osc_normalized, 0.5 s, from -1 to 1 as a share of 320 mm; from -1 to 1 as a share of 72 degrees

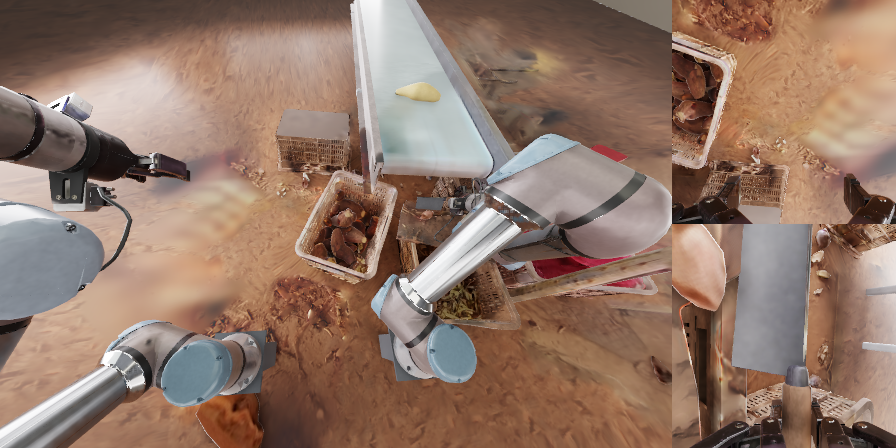R 593 -620 49, 66 -10 -74, 74 -2 67, 26. L 371 337 473, 48 -3 -88, 3 100 -1, 87. Camera 47 -1 812, 49 -6 -87, -6 -100 3

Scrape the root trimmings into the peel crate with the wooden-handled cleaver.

[-0.246, 0.033, -0.010, 0.000, 0.000, 0.000, 1.00, 0.000, 0.000, 0.000, 0.000, 0.000, 0.000, -0.99]
